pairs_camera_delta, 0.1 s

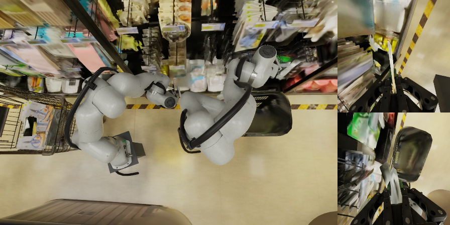R 488 -194 1136, 21 18 96, 35 90 -25, 31. L -54 -148 1445, -18 -26 95, 31 90 31, 9. Camera 1687, -10 -20 -98

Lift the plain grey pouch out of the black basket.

R: position x=-23 y=-9 z=-16 rotation rx=+2.3 ry=-0.7 rz=+5.5 grip=-31 | L: position x=+26 y=-13 z=+19 rotation rx=+6.2 ry=+1.7 rz=+4.7 grip=-9
